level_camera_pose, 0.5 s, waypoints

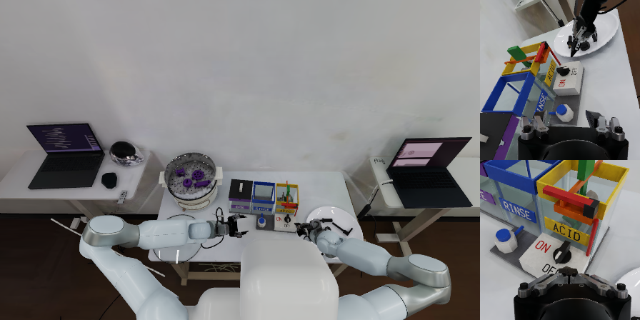R 283 1237 575, -30 71 63, 91 1 42, 0. L 20 1128 523, 66 64 40, 11 44 -89, 66. Camera 1339, -1 77 64, 100 1 0
R571809394470571563591501542000 L505782381566564540511544411066

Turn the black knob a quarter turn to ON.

R570811396470571564591501542000 L505782381566563541511545411066
